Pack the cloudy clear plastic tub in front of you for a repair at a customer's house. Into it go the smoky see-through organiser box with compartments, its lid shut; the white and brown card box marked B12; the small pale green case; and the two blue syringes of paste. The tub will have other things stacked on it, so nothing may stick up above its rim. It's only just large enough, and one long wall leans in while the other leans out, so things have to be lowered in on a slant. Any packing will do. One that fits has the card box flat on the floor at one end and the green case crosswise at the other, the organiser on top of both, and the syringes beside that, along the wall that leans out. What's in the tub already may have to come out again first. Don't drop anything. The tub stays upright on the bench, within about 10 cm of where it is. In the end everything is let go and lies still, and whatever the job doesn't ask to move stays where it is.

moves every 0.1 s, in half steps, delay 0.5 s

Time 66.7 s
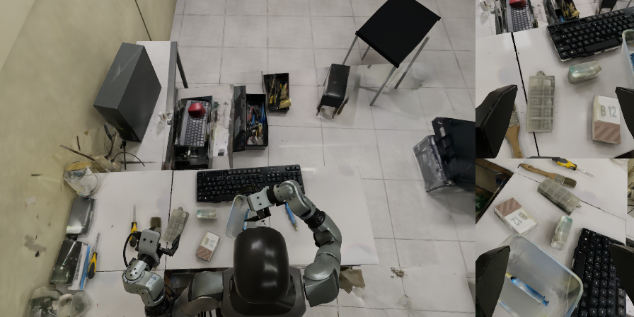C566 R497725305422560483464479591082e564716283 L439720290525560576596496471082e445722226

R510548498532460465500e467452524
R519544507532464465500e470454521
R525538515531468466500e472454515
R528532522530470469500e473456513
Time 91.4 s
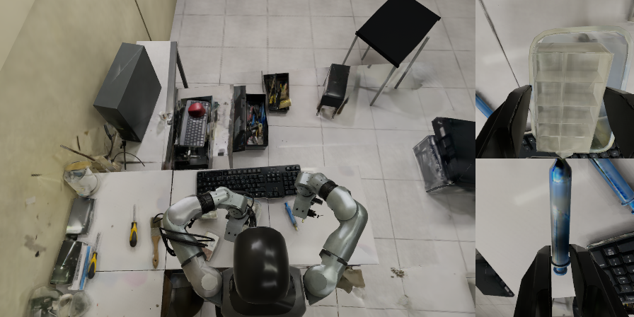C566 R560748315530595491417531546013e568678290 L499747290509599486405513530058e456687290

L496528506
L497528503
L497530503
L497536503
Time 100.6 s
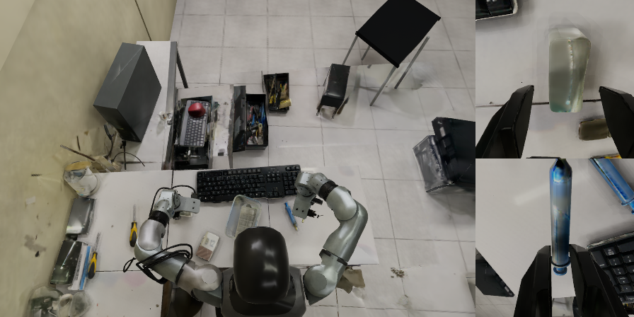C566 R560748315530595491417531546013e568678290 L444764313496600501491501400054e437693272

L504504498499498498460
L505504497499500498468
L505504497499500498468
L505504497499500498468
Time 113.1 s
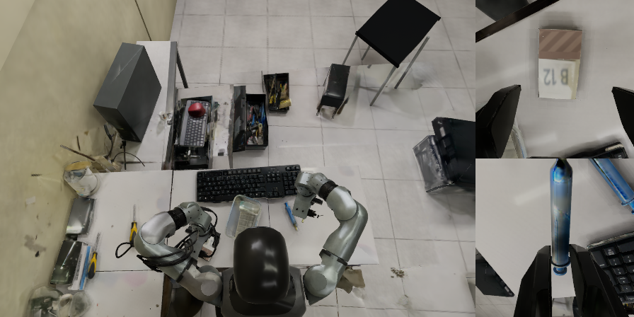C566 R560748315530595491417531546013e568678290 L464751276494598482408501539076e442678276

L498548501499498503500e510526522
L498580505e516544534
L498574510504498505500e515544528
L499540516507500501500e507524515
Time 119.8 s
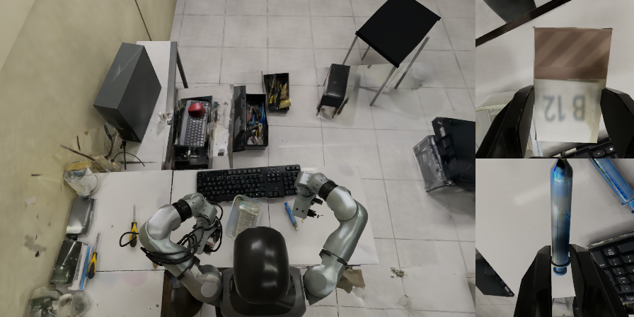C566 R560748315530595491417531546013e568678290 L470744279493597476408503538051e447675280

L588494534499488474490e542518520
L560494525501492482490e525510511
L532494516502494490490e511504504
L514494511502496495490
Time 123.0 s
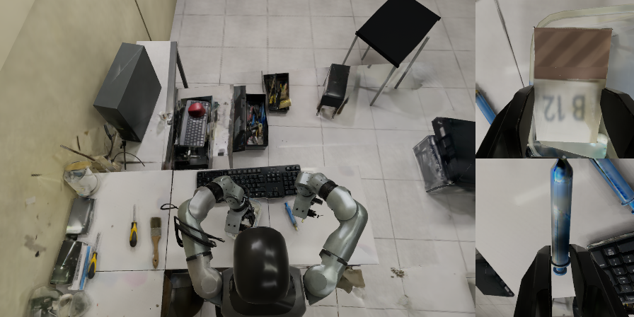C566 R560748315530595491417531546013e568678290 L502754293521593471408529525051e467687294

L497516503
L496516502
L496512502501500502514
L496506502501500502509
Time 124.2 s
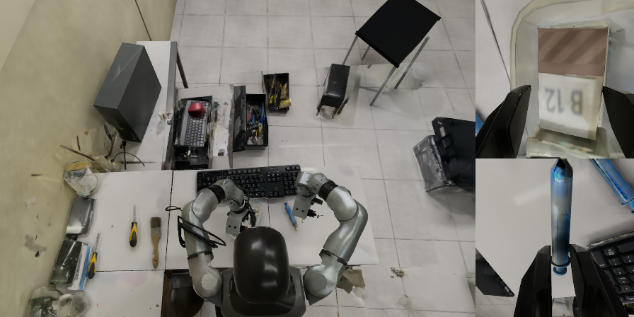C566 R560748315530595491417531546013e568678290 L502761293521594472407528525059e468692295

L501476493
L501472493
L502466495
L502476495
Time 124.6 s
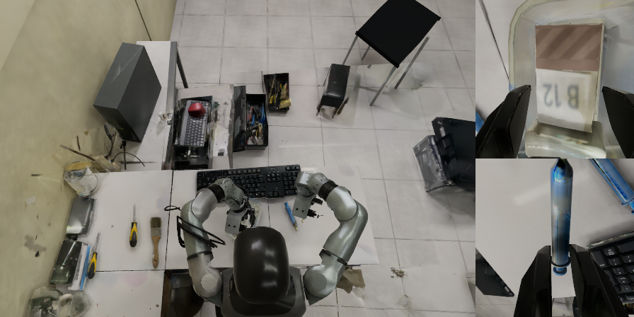C566 R560748315530595491417531546013e568678290 L501759294520594473407527526059e467690294

L502476495
L500474496
L500470496
L499470494
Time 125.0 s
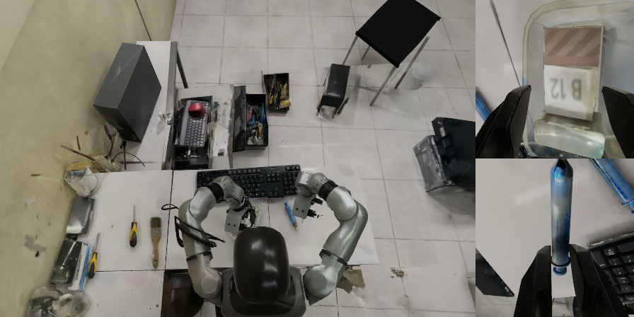C566 R560748315530595491417531546013e568678290 L501755294520594473407527526059e467687294

L499480494
L500490496
L500498496
hold
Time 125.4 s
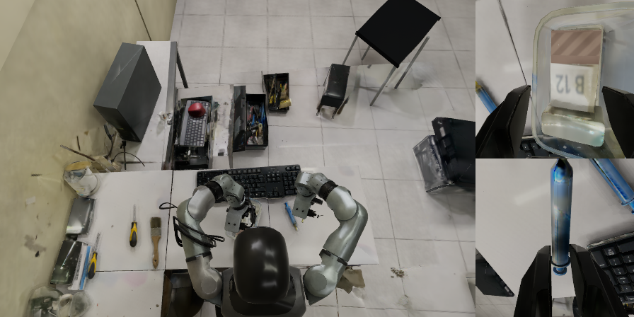C566 R560748315530595491417531546013e568678290 L502751294520594473407527526059e466684294

hold
hold
L480504523506492504500e490500498
L419514577524472518500e470504492
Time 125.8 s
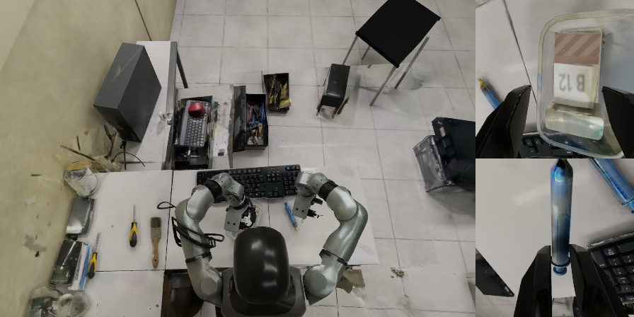C566 R560748315530595491417531546013e568678290 L501747294520594472407527526059e466682293

L331520629539448537500e446506483
L254518636546434556500e433510474
L234506601539436561500e438510471
L289498554525452550500e459506477
L386496520512476530500e482504489
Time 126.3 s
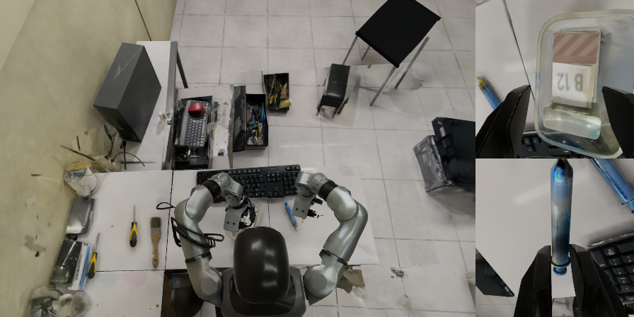C566 R560748315530595491417531546013e568678290 L501747294520594472407527525059e465681293

L456500505504492514500
L483502501501500506500
L492502502
L494502501
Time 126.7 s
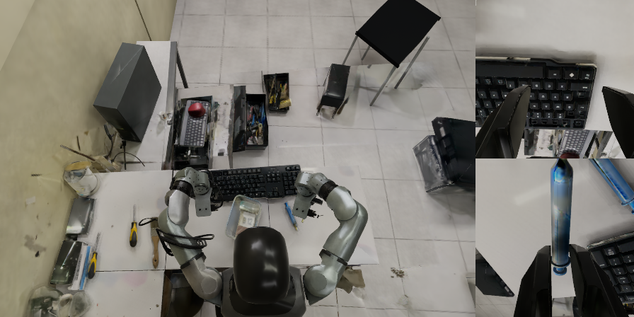C566 R560748315530595491417531546013e568678290 L464751316497600502401497488059e454683288

L494500501
L496500500
hold
hold
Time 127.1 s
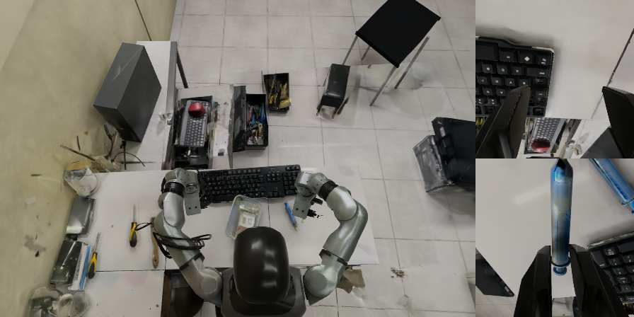C566 R560748315530595491417531546013e568678290 L455751318488599505402490481059e452683287

hold
R494500501e498498501
R476500509505498502490e489498505
R446500521511494504490e476498511
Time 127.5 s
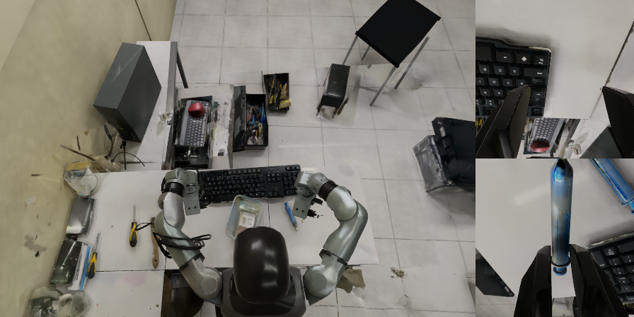C566 R560748315530595491417531546013e568678290 L454751318487599505402488482059e452683287

R414498529517492508490e464498517
R386494531520490510490e451498518
R369490526523490511490e442496518
R357488515524488513490e433496518
R351488503525490515490e429496513
R354486488523490516490e426496508
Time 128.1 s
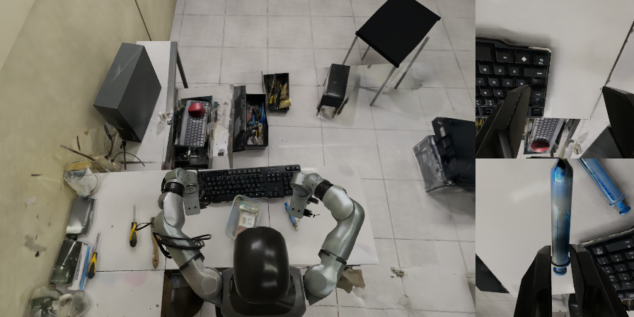C566 R555749317530595495415529544013e565678292 L454751318487599505402488482059e452683287

R358486473521490517490e426498501
R370486463517492517490e428498496
R387486455514494516490e434498491
R407488452512494512490e442500489
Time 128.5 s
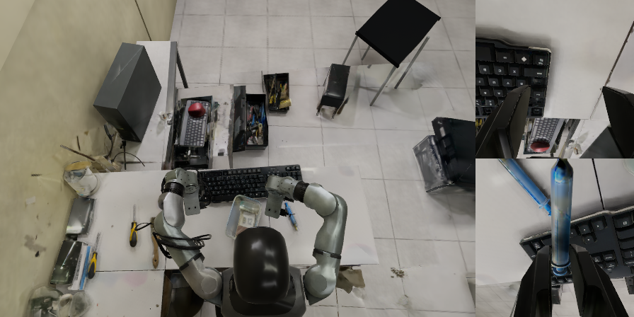C566 R532748320524596510410519539013e554678295 L454751318487599505402488482059e452683287

R426490455510494511490e453500489
R446492463509496509490e465500490
R466492478505498506490e477498493
R482494491e489498496
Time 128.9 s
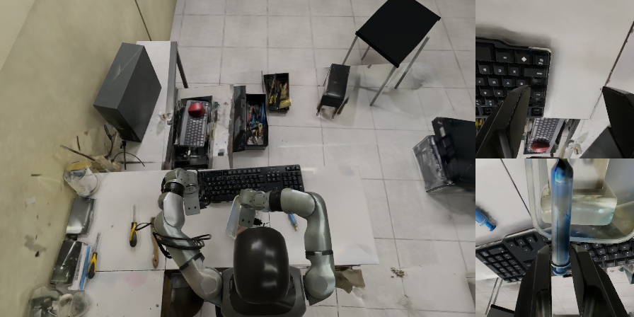C566 R508747314515596523406507533013e540678295 L454751318487599505402488482059e452683287

R492496497
R495496498
R495496498
R495496498
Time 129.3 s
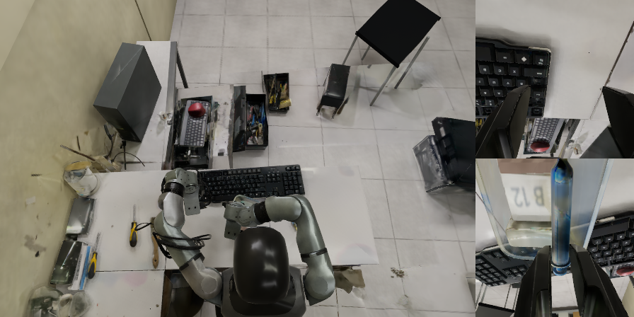C566 R496746307510595528404502530013e532678294 L454751318487599505402488482059e452683287

R495496498
R495498498
hold
hold
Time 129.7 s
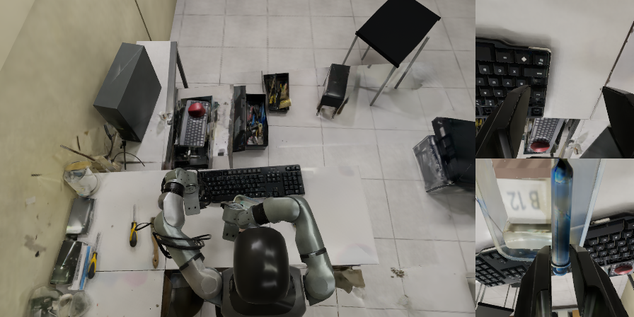C566 R495746306509595529404500530013e531678293 L454751318487599505402488482059e452683287

hold
hold
hold
hold
R498502501500498500490
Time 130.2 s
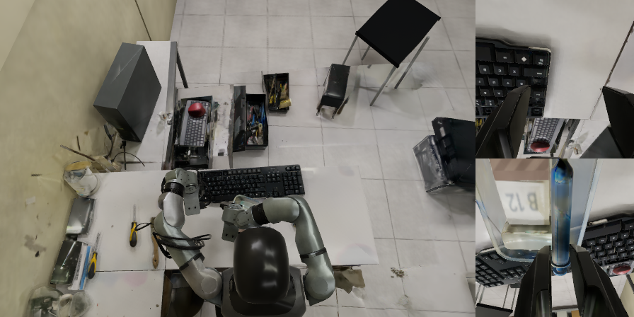C566 R494746305509595529404500529013e531678293 L454751318487599505402488482059e452683287

R499504503501496502490
R498516501
R502528499
R504534500
R504530505
R504530505
R505534506
R504534505
R504530505
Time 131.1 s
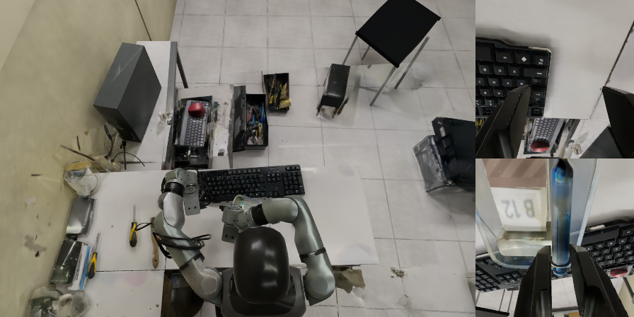C566 R493748305507596528404499528013e530679293 L454751318487599505402488482059e452683287

R503528503
R503524503
R505518502
R505516502
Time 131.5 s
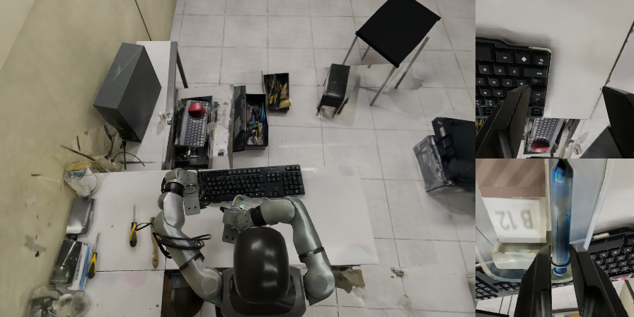C566 R493754305507596529404499528013e529683293 L454751318487599505402488482059e452683287

R505516502
R503512503499500498514
R503508503499500498508
R504506498499498498505
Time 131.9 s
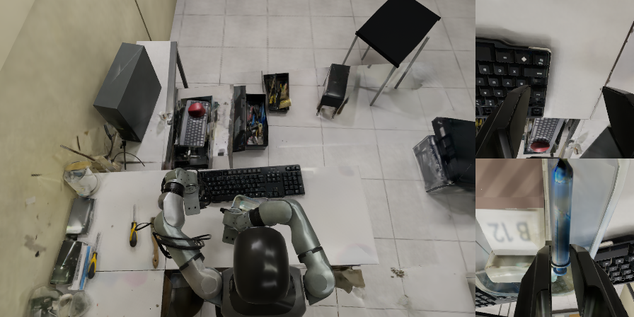C566 R493758305507596529404498528013e528687293 L454751318487599505402488482059e452683287

R503506497
R505506496
R505506497
R504492498
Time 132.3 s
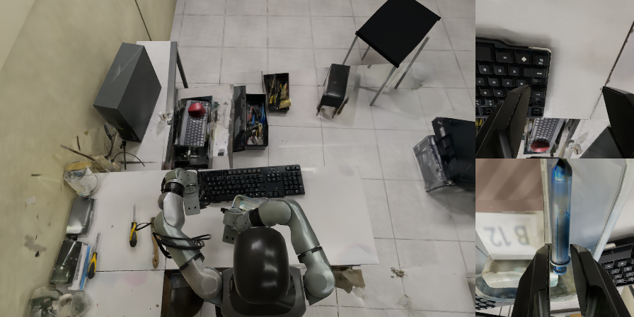C566 R493759306507595529404498529018e528688293 L454751318487599505402488482059e452683287

R503478501
R501470502
R499466498500500500515
R499466498498500501515
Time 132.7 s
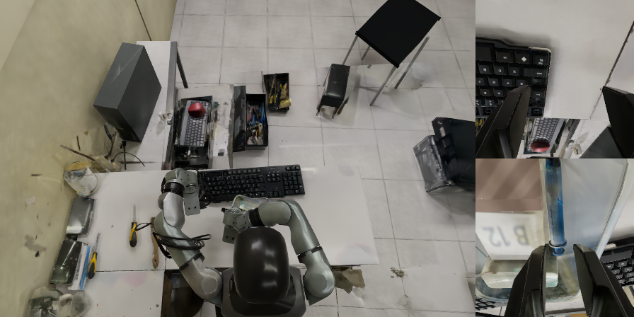C566 R494759305507595529404499528021e528688293 L454751318487599505402488482059e452683287

R501468497498502501508
R499468498496494500500
R498466496491486500500
R498464496488480499500
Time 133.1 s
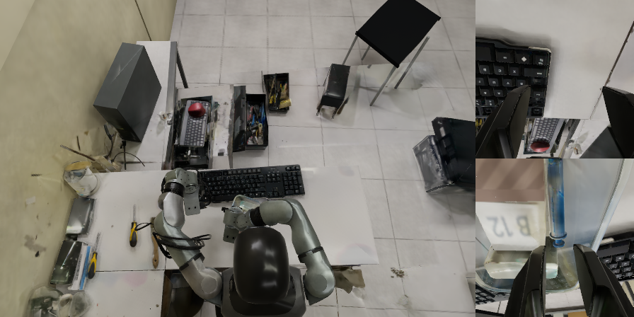C566 R494756306507595530404498527024e529686293 L454751318487599505402488482059e452683287

R497472495491484500500
R496472495491484500500
R497468499492484502500
R498462501492480502500
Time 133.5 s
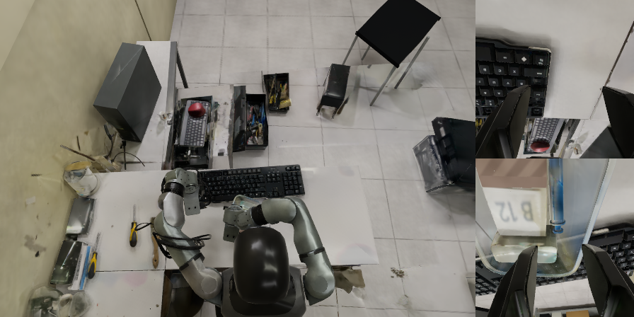C566 R494751306506595529403499525035e530682293 L454751318487599505402488482059e452683287

R497468499494484501500
R496468500493484499500
R495466503491482500500
R495460503490480502500
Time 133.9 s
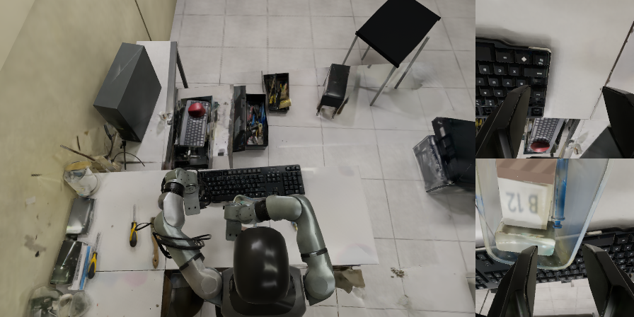C566 R494746305505597524401501514035e533678294 L454751318487599505402488482059e452683287

R496468500492484502500
R496468500492484502500
R496464500492484502500
R496458500490482502500
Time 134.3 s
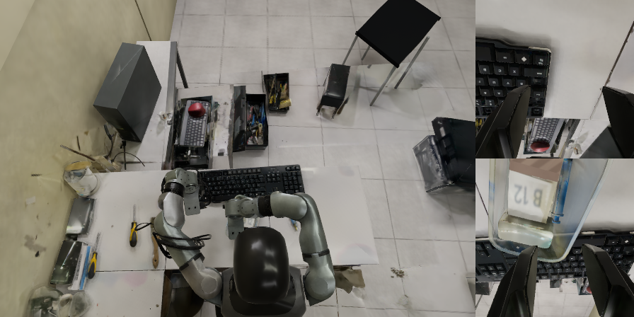C566 R494741305503598520400502503035e535675294 L454751318487599505402488482059e452683287

R496466500492486502500
R496478500495492503500
R496486500
R495490498
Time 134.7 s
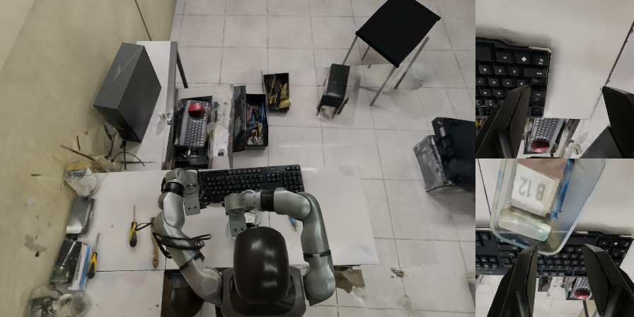C566 R494737305502599516400503494035e536674294 L454751318487599505402488482059e452683287

R496490500
R496492500
R498494501
R498496501
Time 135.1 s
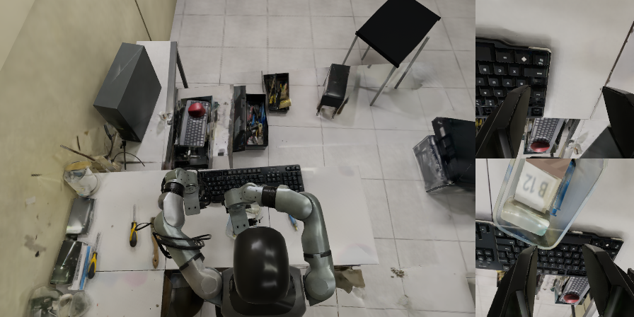C566 R494733306501599512401503484035e537673293 L454751318487599505402488482059e452683287

hold
hold
hold
hold
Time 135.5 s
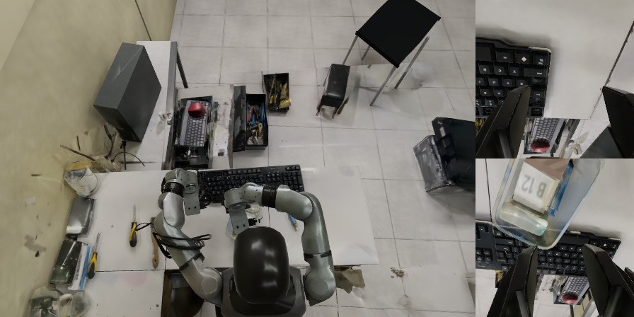C566 R494732305500599511401502484035e537673293 L454751318487599505402488482059e452683287

R504502505e503500501
R514508516503498503500e515504504
R530518530507498506500e530508508
R551532544511496504500e544514510
R570546547511492504500e555518510
R587554546510490502500e565522507
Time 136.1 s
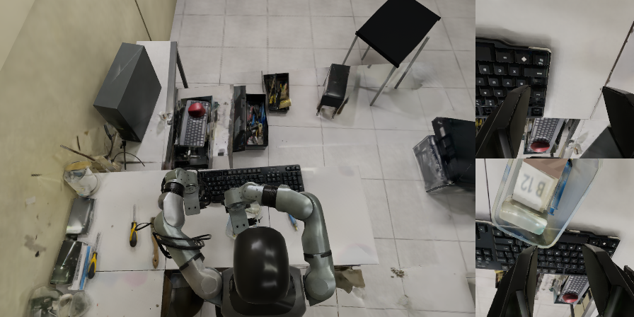C566 R494732306499599511401501484035e537672293 L454751318487599505402488482059e452683287

R604562534506488499500e572526502
R614568518503484497500e573526495
R623572500497482493500e573526491
R626572481491482491500e569524483
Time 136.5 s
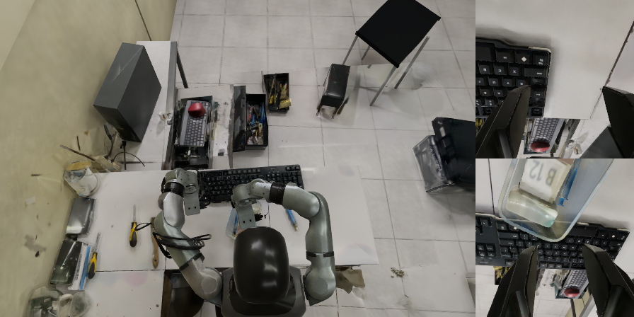C566 R499734311495599514401497484035e543674294 L454751318487599505402488482059e452683287

R625568464488482488500e565522479
R617560452486484489500e558518478
R600550449484486490500e547514478
R577540453485488492500e534510482
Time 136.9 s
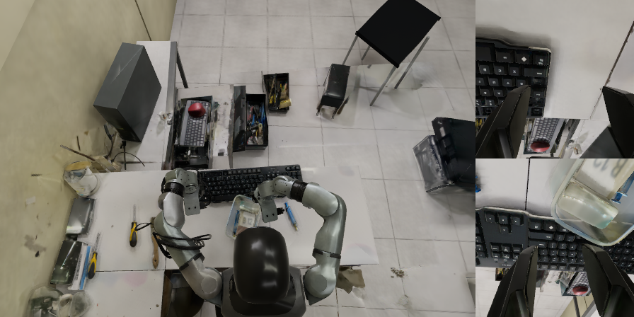C566 R518744318493598517402496481035e556678294 L454751318487599505402488482059e452683287

R551528463489490494500e521508488
R528516476493494494500e510504493
R512510483496496495500
R508508488
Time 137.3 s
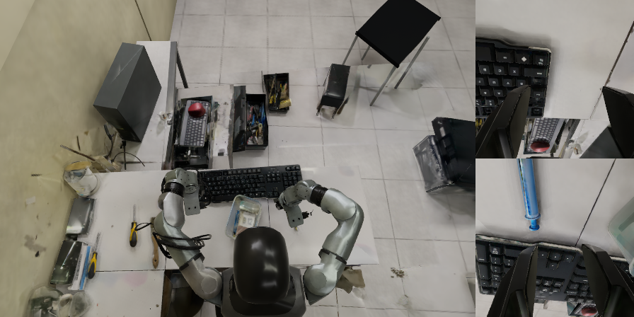C566 R539755313496599511403499474035e568681291 L454751318487599505402488482059e452683287

R506508489
R506508489
R506508489
R503506492
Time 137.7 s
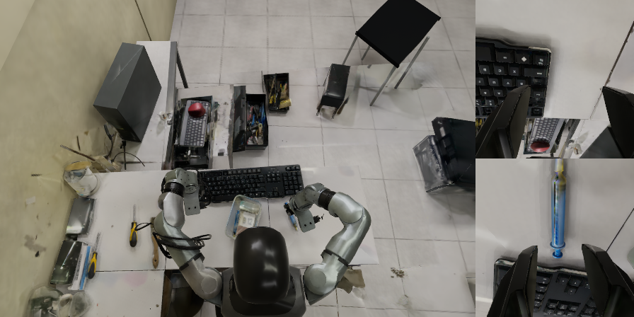C566 R547758309498600506404500471035e572682289 L454751318487599505402488482059e452683287

R502504495
R501502497
hold
hold
